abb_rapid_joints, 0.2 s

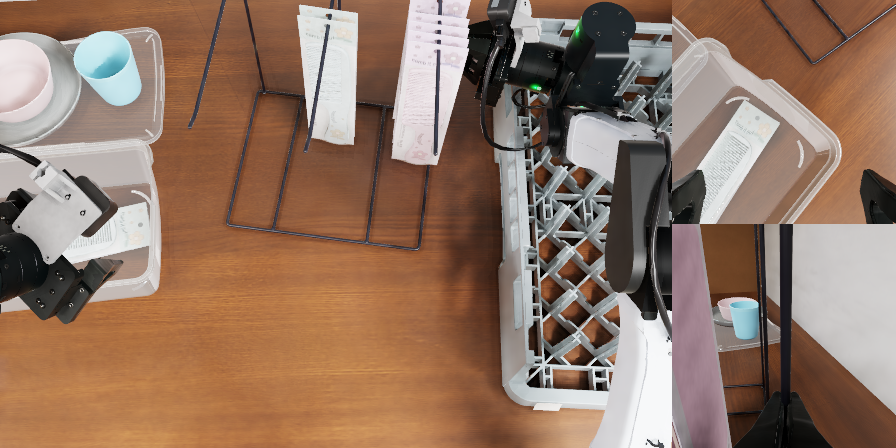R joints -4 136 85 50 -73 -3, 543 -125 172, 35 93 0, 93 -35 3, 4. L joints 21 74 60 -52 30 62, 299 268 190, 48 -36 -80, -72 -69 -12, 76. Camera 32 25 892, 36 -2 -93, -5 -100 0
T_ROB_R: MoveAbsJ [-3.9,135.7,84.8,49.8,-73.2,-3.1], vmax, fine, tool0;
T_ROB_R: g_MoveTo 4.2;
T_ROB_L: MoveAbsJ [20.9,74.4,59.6,-52.1,29.7,61.9], vmax, fine, tool0;
T_ROB_L: g_MoveTo 75.9;

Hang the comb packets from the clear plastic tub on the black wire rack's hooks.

T_ROB_R: g_MoveTo 0.0;
T_ROB_L: MoveAbsJ [23.5,81.4,68.2,-58.9,27.6,76.2], vmax, fine, tool0;
T_ROB_L: g_MoveTo 76.1;
